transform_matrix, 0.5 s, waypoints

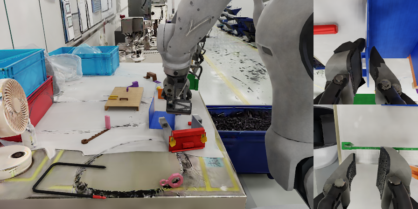R 301 -215 119, 9 65 -75, 99 -13 1, 25. L 372 -10 55, -4 -28 -96, 99 -14 0, 3. Camera 447 791 400, -2 -93 -38, -100 2 0
right matrix: 0.089 0.992 0.092 0.301 0.747 -0.127 0.653 -0.215 0.659 0.011 -0.752 0.119; gripper: 0.025
left matrix: 0.132 0.990 -0.040 0.372 0.950 -0.138 -0.281 -0.010 -0.284 -0.001 -0.959 0.055; gripper: 0.003

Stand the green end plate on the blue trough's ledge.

right matrix: 0.102 0.990 0.095 0.342 0.753 -0.139 0.644 -0.157 0.651 0.005 -0.759 0.092; gripper: 0.000
left gripper: 0.000
